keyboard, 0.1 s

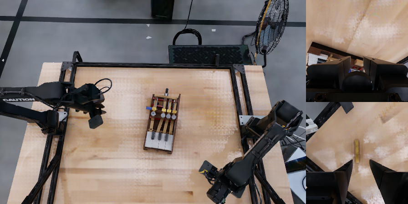R 290 993 94, 0 100 0, -83 0 56, 40. L -196 883 368, 48 86 16, -35 2 94, 21. Camera 1040, 2 91 42, 100 -2 0

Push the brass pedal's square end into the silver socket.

R> f4 x1 L> x1
